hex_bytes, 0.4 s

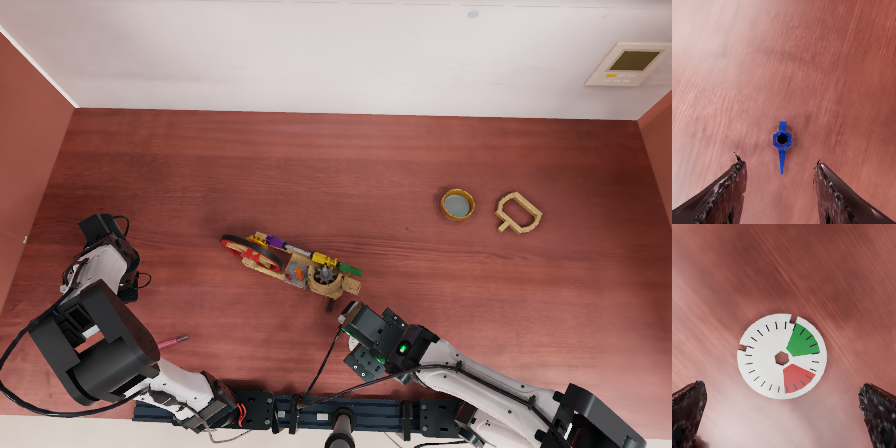R 67 883 88, -19 97 16, 66 0 75, 91. L -493 884 200, -48 87 -12, -24 0 97, 39. Camera 934, -1 93 38, 100 1 0

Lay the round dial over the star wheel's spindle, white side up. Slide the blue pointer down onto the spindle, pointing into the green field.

8098048548047F28010008037F98527FC8007FF922
